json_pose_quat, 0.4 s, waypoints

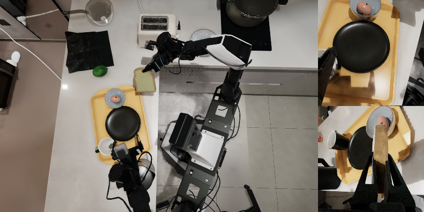R 426 -215 219, 61 62 -50, 17 -72 -68, 8. L 368 117 231, 57 -63 -52, -71 -70 7, 101. Camera 237 52 1011, 7 -16 -98, -92 -40 0
{"right": {"position": [0.426, -0.215, 0.219], "rotation": [0.373, -0.864, 0.045, -0.335], "gripper": 0.008}, "left": {"position": [0.368, 0.117, 0.231], "rotation": [0.217, 0.810, -0.322, 0.439], "gripper": 0.101}}

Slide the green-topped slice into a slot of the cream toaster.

{"right": {"position": [0.436, -0.270, 0.248], "rotation": [0.303, -0.871, -0.012, -0.387], "gripper": 0.007}, "left": {"position": [0.347, 0.175, 0.243], "rotation": [0.163, 0.822, -0.275, 0.470]}}
